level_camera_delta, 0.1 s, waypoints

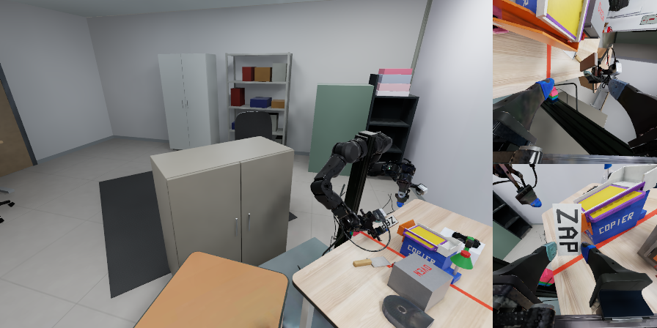R 650 695 907, 92 27 28, 17 37 -91, 40. L 769 622 1000, -46 58 -67, -40 -81 -43, 94. Camera 843, 0 39 92, 100 0 0

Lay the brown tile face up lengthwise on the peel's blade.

R488519479486496523493 L528517511499508472501
